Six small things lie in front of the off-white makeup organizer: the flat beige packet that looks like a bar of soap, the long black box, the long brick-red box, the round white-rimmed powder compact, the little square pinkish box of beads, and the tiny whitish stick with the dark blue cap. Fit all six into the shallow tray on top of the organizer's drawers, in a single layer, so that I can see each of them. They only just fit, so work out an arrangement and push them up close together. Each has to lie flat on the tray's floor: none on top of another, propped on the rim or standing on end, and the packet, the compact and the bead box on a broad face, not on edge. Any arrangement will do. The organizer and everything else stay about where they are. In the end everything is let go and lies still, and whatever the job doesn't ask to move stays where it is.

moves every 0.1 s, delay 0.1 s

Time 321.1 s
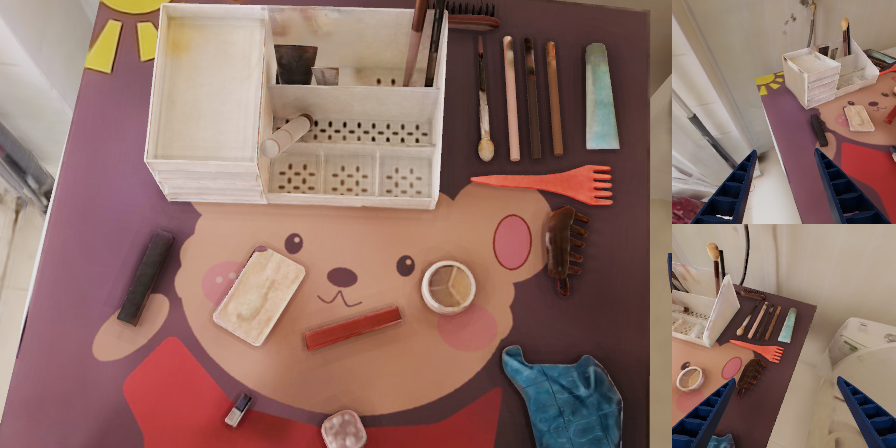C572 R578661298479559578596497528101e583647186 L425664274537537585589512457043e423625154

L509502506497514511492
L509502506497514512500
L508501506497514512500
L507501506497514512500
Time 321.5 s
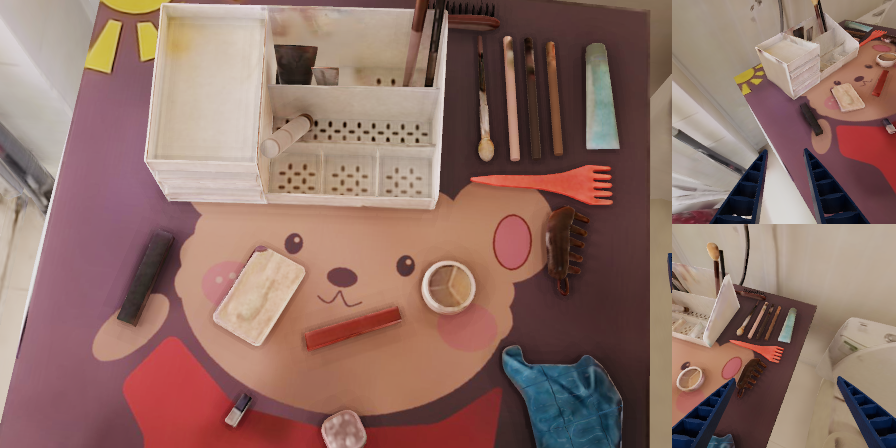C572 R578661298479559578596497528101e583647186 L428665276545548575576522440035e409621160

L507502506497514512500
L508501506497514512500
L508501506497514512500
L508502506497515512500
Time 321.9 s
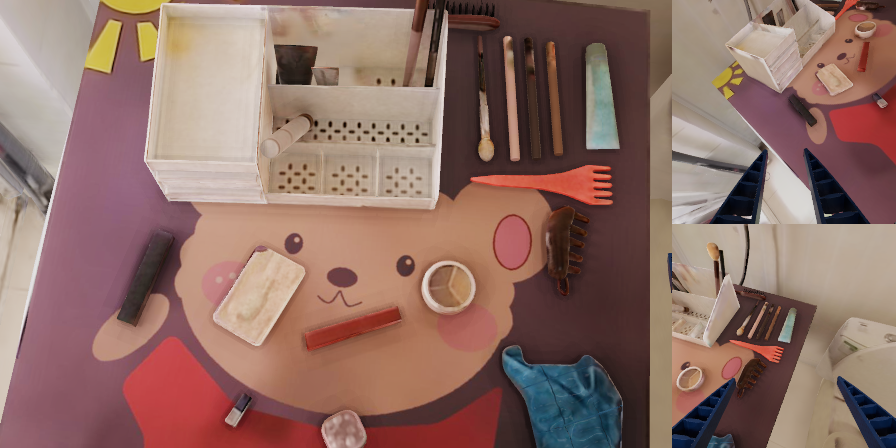C572 R578661298479559578596497528101e583647186 L431666278549560563559530425035e396617170

L508502506497515511500
L507502506497514511500
L507503506497513512500
L508503506497515513500
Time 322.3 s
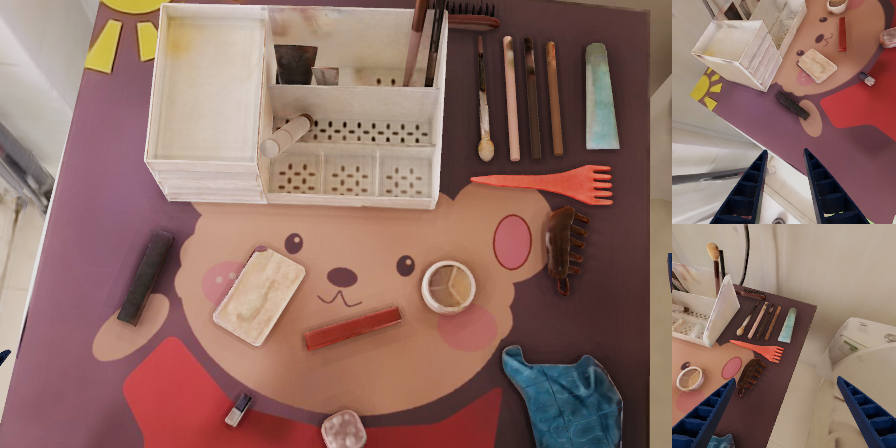C572 R578661298479559578596497528101e583647186 L433668280550571550538534414035e386612183

L509502506497516513500
L507502507497515513500
L507502506497514512500
L506502506497514512500
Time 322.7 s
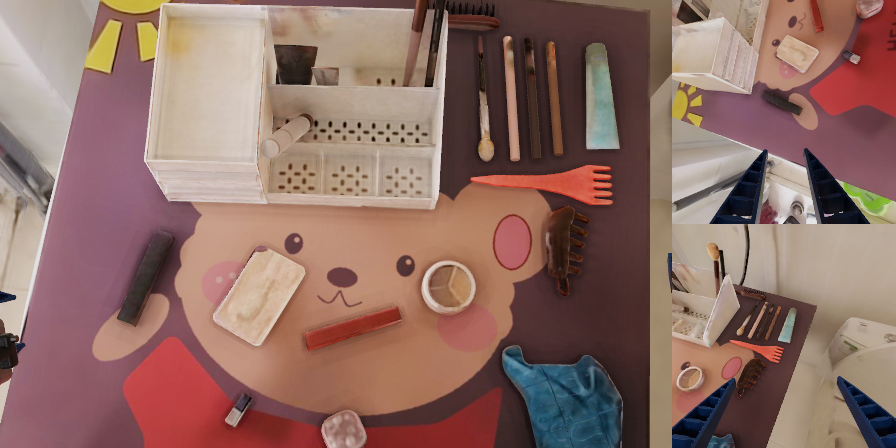C572 R578661298479559578596497528101e583647186 L437669282546582535512534407035e380606199

L506502506497514512500
L506502507497513512500
L506502507497513512500
L505501508497514512500
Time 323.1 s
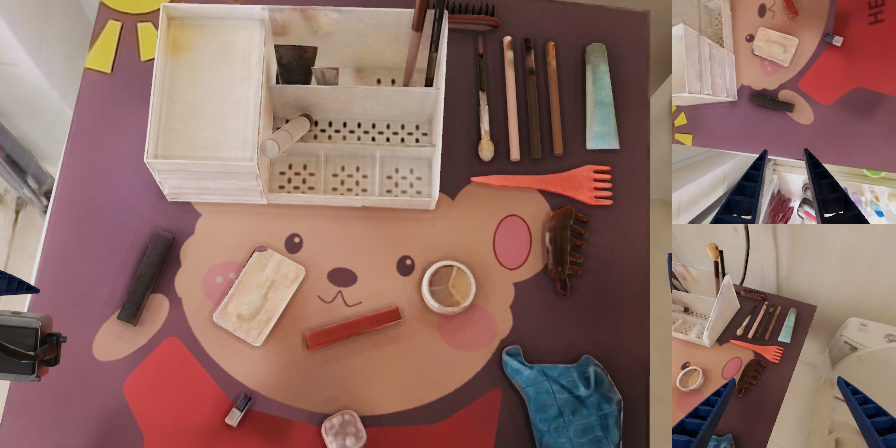C572 R578661298479559578596497528101e583647186 L439670284537590522489528405035e378602215

L505501508498513511500
L506500506499508506500
L507500504499508505500
L506501504498509507500e507495527
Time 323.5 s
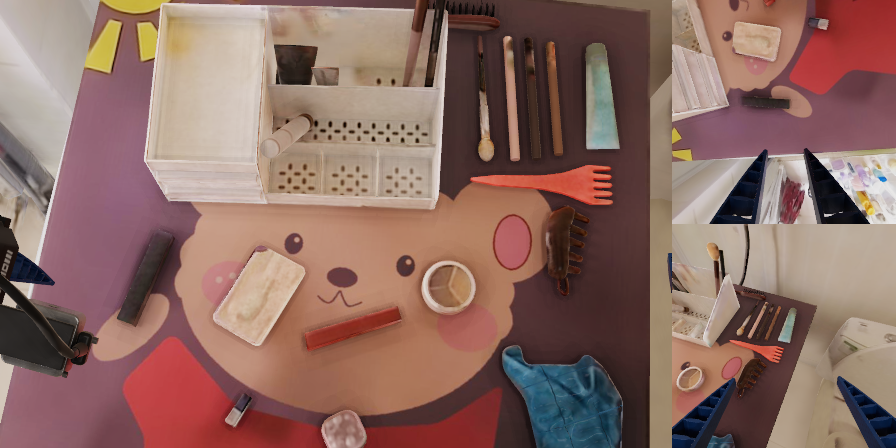C572 R578661298479559578596497528101e583647186 L440671286528595514472522407035e380602227

L507500505498509507500e507491527
L503500505499508507500
L503501505499508507500
L506501504498507505500
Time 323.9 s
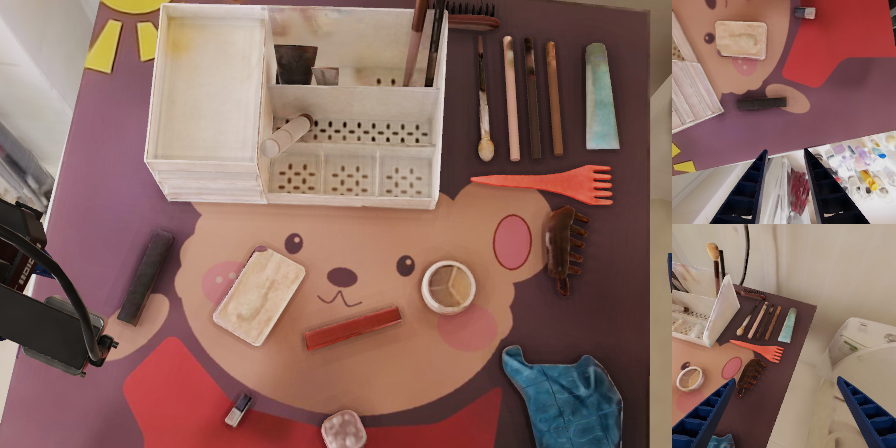C572 R578661298479559578596497528101e583647186 L442672287519598509459516410035e383601237

L505500503499506504500e507490518
L504501503499506504500e506485516
L500500503499505506500
L501500503499505505500
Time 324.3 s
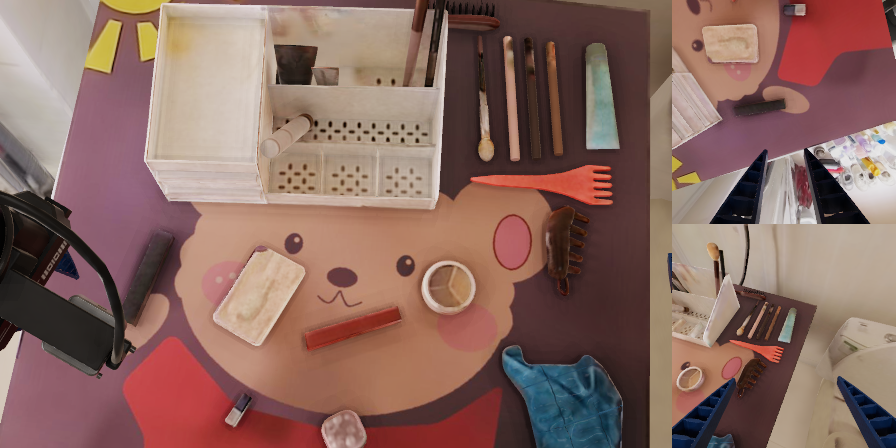C572 R578661298479559578596497528101e583647186 L443672289513599505451511413035e386600243

L505501503499506504500
L504501503499506504500e509489516
L504500502499504502500e505483512
L499499503499503504500
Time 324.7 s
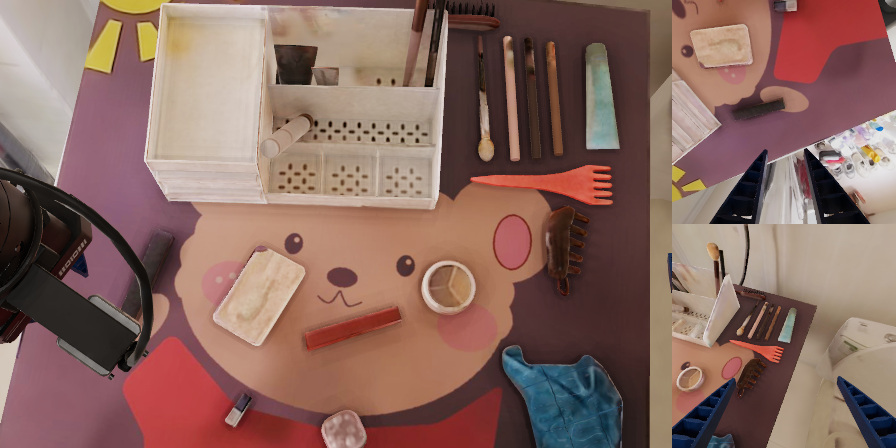C572 R578661298479559578596497528101e583647186 L445673289509600503445507417035e389599249

L500500503499504505500
L505501502499506504500
L504501502499506504500e510489514
L504501503499506505500e511485514
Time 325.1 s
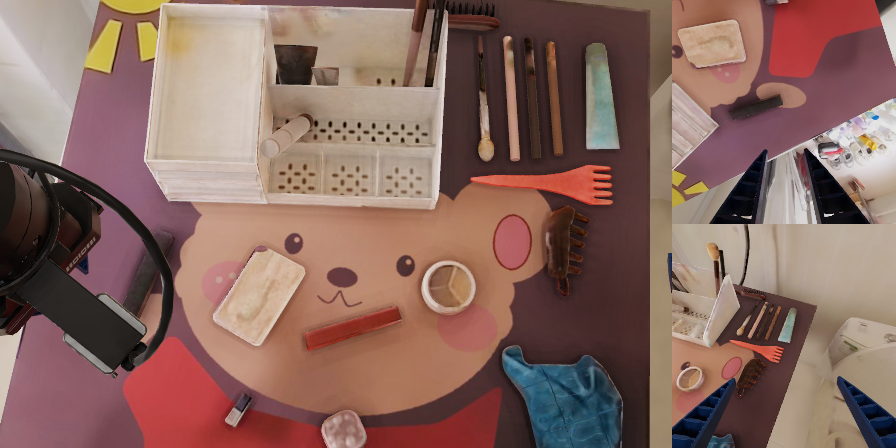C572 R578661298479559578596497528101e583647186 L445673290503600500439502421035e392596253

L500499503500504504500
hold
hold
hold
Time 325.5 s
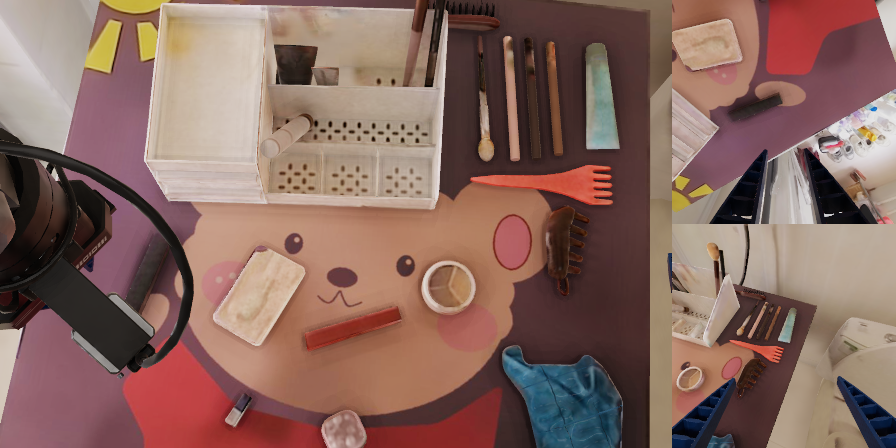C572 R578661298479559578596497528101e583647186 L445673291500600500436500423035e394594255

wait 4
L501502500500501499500e500501500
L503505502500505499500e501501501
L504509503500511500500e503501503
L506512506501516500500e504502504
L508515507502521499500e504502504
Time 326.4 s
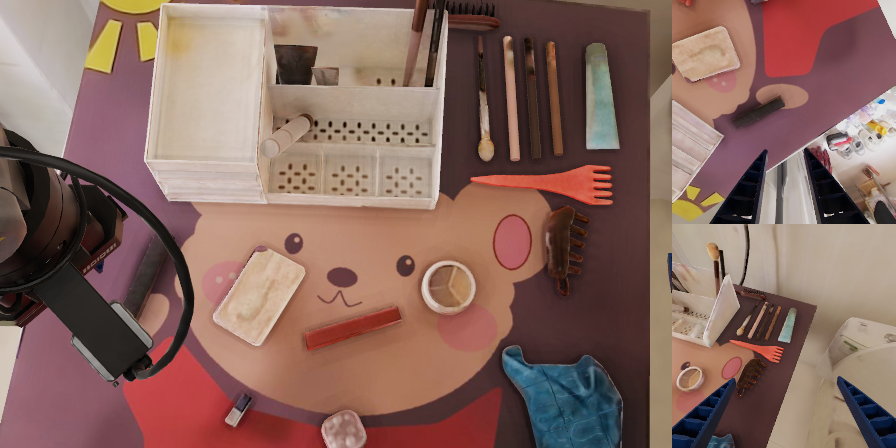C572 R578661298479559578596497528101e583647186 L447676292500600501425501434035e395594257

L508518508502524499500e504502504
L508519508503526500500e505502505
L508520508503528500500e506502506
L508521507503529500500e506503506
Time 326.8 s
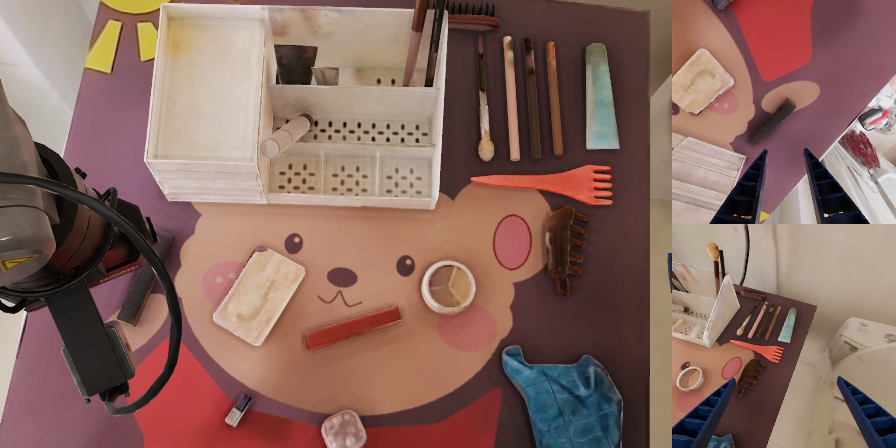C572 R578661298479559578596497528101e583647186 L451684295502600505405504469035e397595259

L507521507503529501500e507503506
L506519505503528502500e507502506
L505517505503526502500e506501505
L504516504503523501500e505501504
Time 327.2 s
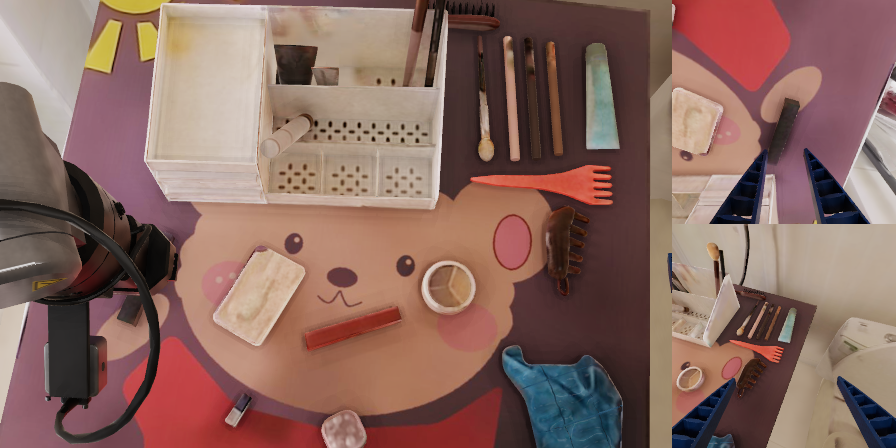C572 R578661298479559578596497528101e583647186 L454691298503600508401502511035e399596261

L503513504502519501500e504501503
L501509502501514502500e504501503
L501505502501508501500e502501502
L501502501501503500500e501500500
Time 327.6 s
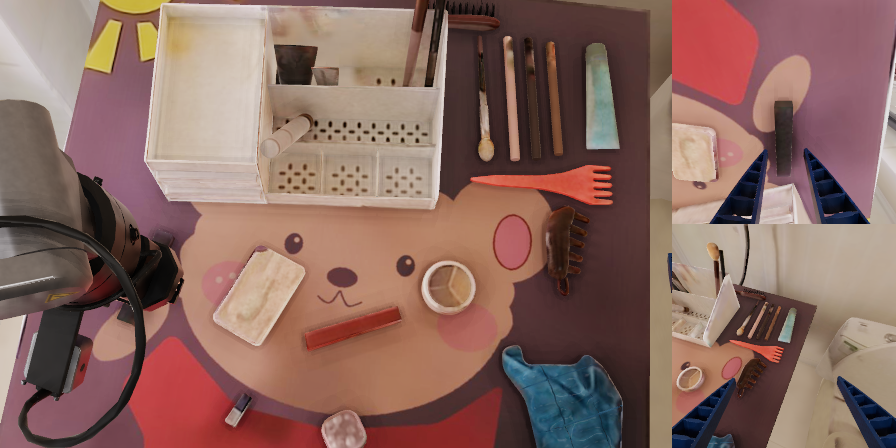C572 R578661298479559578596497528101e583647186 L454695299503599510406500533035e401596262

hold
hold
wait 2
L500506500
L501512500
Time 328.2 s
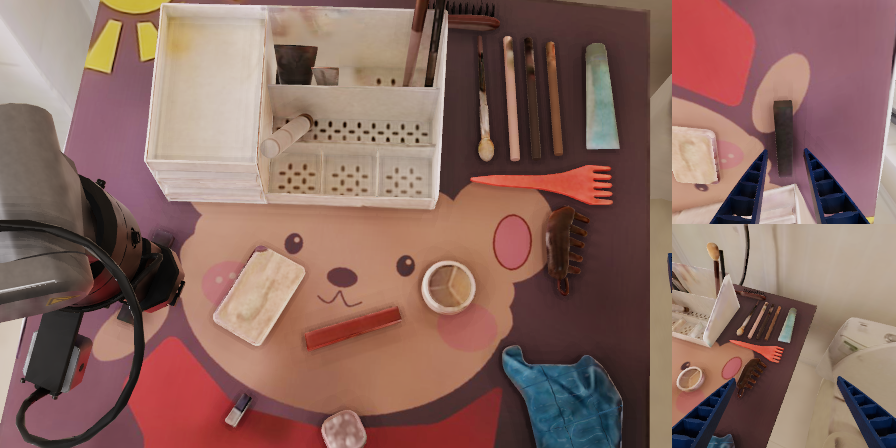C572 R578661298479559578596497528101e583647186 L455696300503599511406500533035e401597262

L500514499
L500509499
L499505499
L500503499499499500475
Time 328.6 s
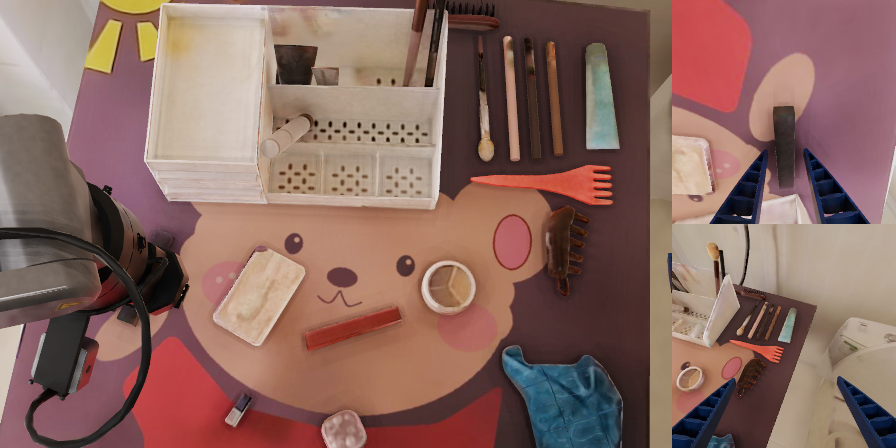C572 R578661298479559578596497528101e583647186 L455700299503599510406500533035e402599263

L500502499499499500475
L500501499500500500486
hold
hold
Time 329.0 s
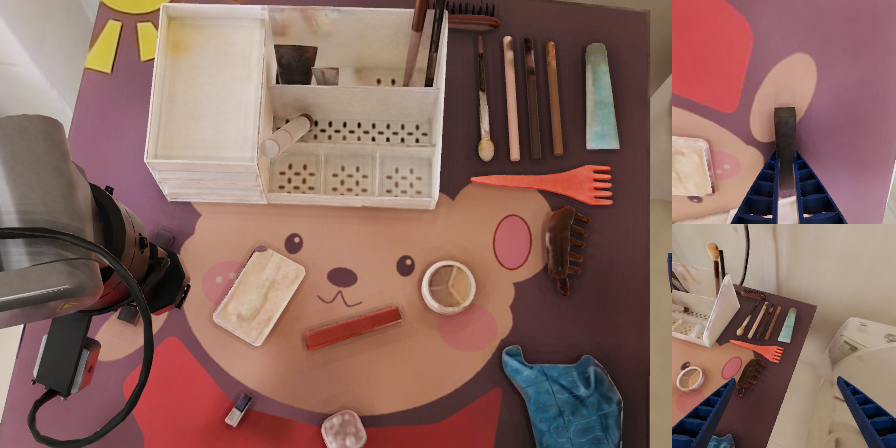C572 R578661298479559578596497528101e583647186 L455700299503599510406500533012e402599263

hold
hold
L499487499
L499473499
L499461505501491500500
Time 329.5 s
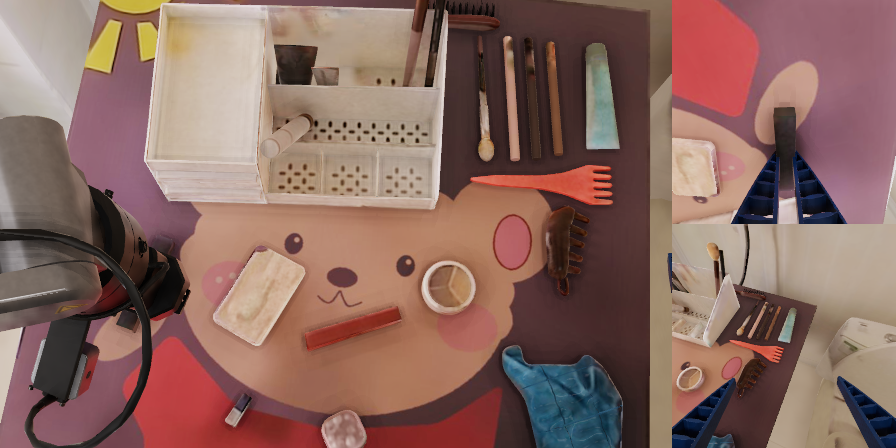C572 R578661298479559578596497528101e583647186 L455696298503600509406500533011e401596262

L499458506501483500500
L499458505501481500500
L499458505502481500500
L503458520502488500500
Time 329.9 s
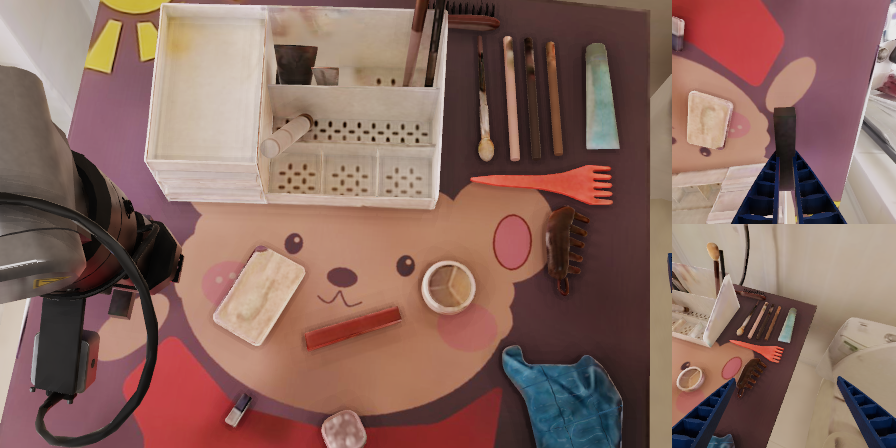C572 R578661298479559578596497528101e583647186 L455680298501600509400500506011e401589263

L507457535501496500500
L507473527
L505490510e505491503
Le502494501
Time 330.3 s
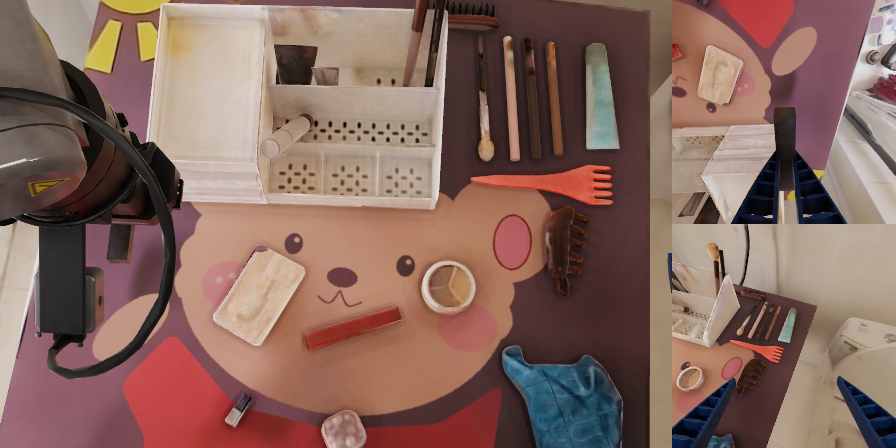C572 R578661298479559578596497528101e583647186 L456670307500600510400500503011e403584264

L500498501
hold
hold
L500499502
L500499502
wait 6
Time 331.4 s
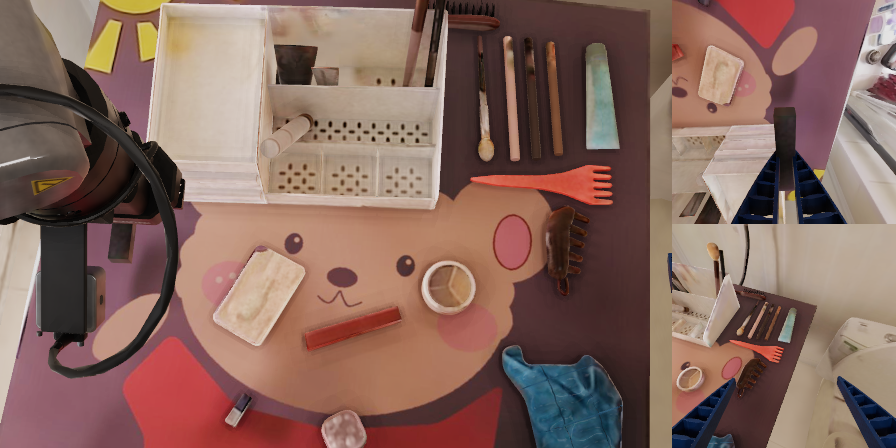C572 R578661298479559578596497528101e583647186 L456669307500599510400500503011e404583265

L501500502e501500501
L502500508e505501503
L504501516e510503507
L506502524e516504511
L507502530499499501500e521505513
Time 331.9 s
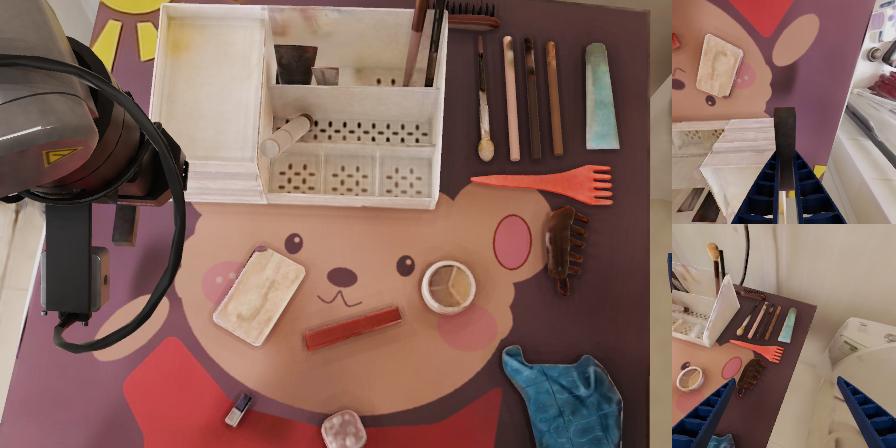C572 R578661298479559578596497528101e583647186 L457670313500599510400500503011e408584267

L508502534e525505515
L509501535e527505514
L509501535e529505514
L510500534e531505513
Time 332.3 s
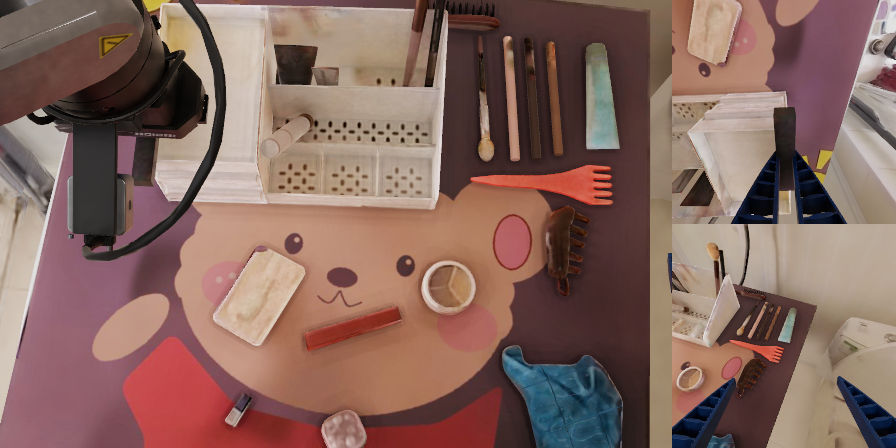C572 R578661298479559578596497528101e583647186 L460670328500600509400499502011e418586273

L510499532e532505511
L509498529e532505509
L508498525e529504507
L508498520501500499500e526503505
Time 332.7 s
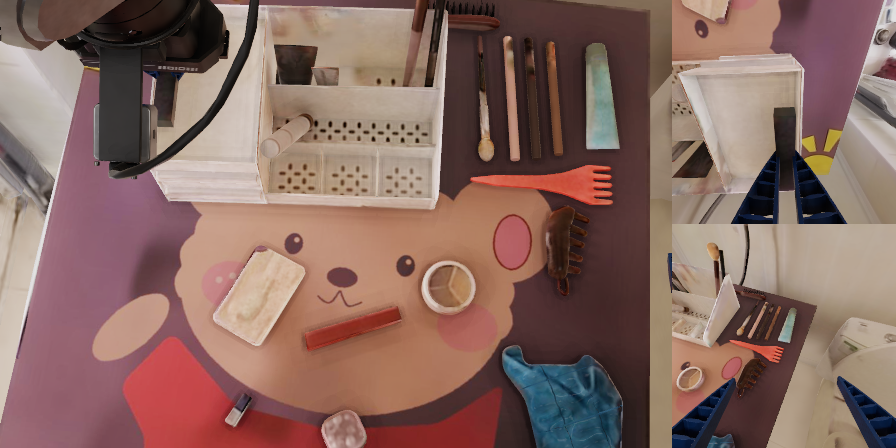C572 R578661298479559578596497528101e583647186 L463669340500600510400499502011e430588277

L507498516e521502503
L504498512e517502502
L503499506e511502501
L502500501e504501500
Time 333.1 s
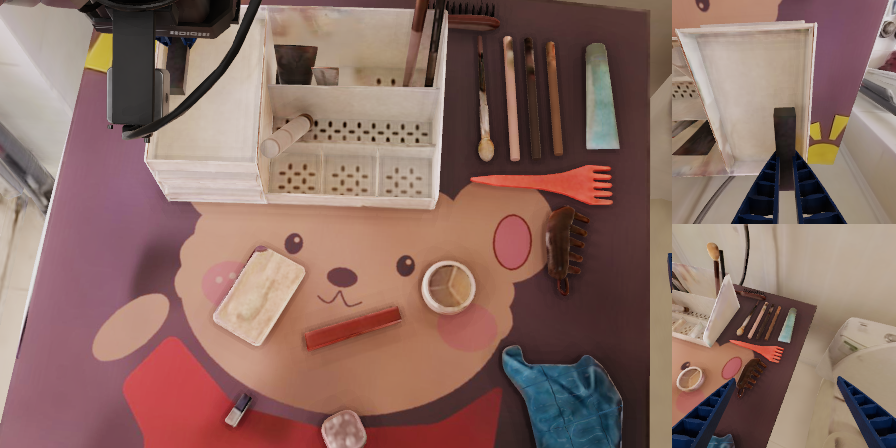C572 R578661298479559578596497528101e583647186 L465669346500599511400500502011e437589279

hold
hold
hold
hold
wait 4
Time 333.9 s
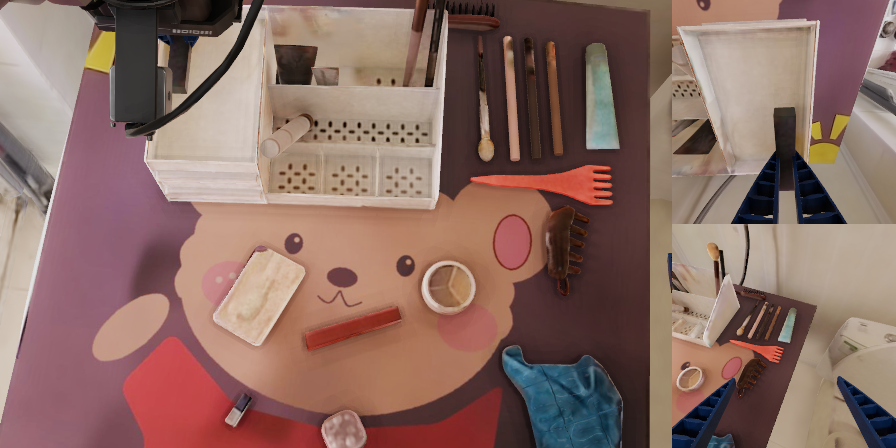C572 R578661298479559578596497528101e583647186 L465669346500599510400500503011e437589279

L499504498
L498509496
L496513498
L493513501
L495512501
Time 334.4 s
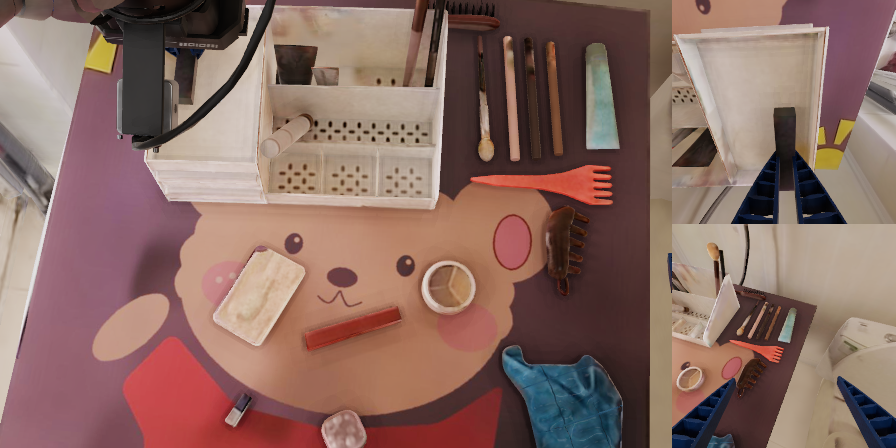C572 R578661298479559578596497528101e583647186 L465672345501599511400500502011e437591279

L498512499
L498508502
L498505504
L499503503
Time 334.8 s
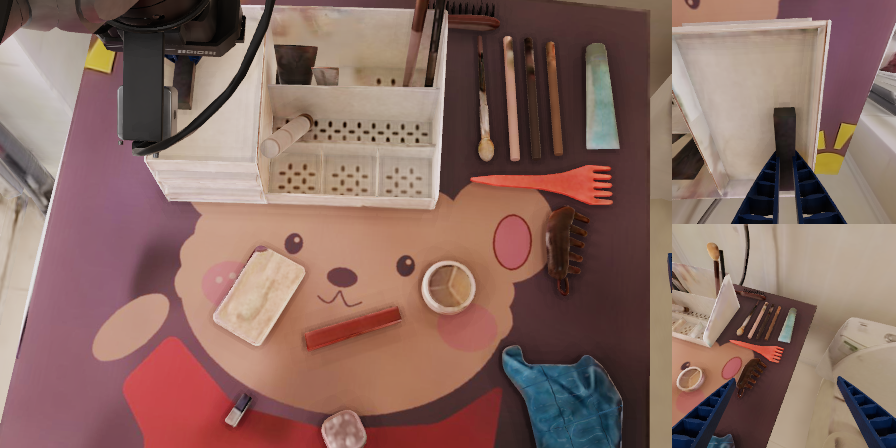C572 R578661298479559578596497528101e583647186 L465675346500599511400500503011e437592279

L499503500e503496500
L499502499500499500511e501495500
L498500501500500501511
L497500500500500500507
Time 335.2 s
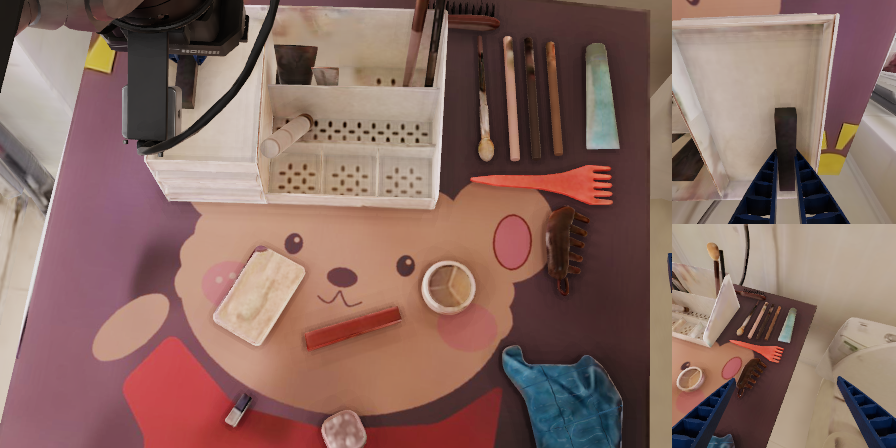C572 R578661298479559578596497528101e583647186 L466676345500599510400500502021e439592279

L498501500
L496500501
L494500502
L494489502
